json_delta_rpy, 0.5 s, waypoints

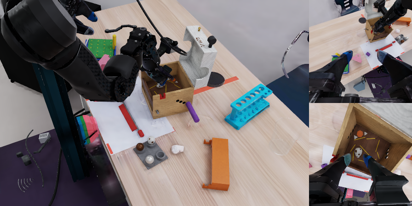R 315 31 81, 31 10 -94, 32 -95 0, 33. L 172 211 219, 74 -37 -57, -44 -90 0, 66. Camera -18 -644 771, 29 62 -73, 91 -43 0

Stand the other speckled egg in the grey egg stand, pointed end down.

{"right": {"position": {"x": 6.7, "y": 1.4, "z": -15.2}, "rotation": {"roll": 0.3, "pitch": 0.7, "yaw": 0.4}}, "left": {"position": {"x": 0.0, "y": 0.1, "z": 0.1}, "grip": 0.71}}
